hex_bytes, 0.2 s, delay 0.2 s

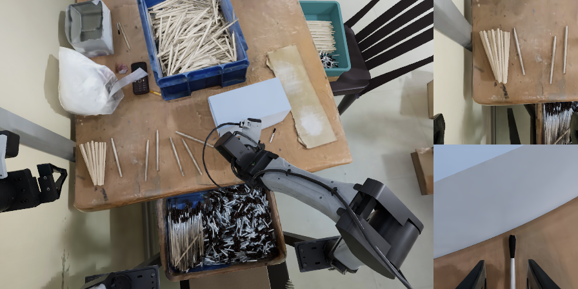R 89 728 231, 6 78 63, 99 1 -12, 32. L -362 465 74, -6 89 44, 99 -1 15, 98. Camera 760, 0 96 29, 100 0 0

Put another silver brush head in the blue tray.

7E47FE82B80280D804AB4800800800800800800000
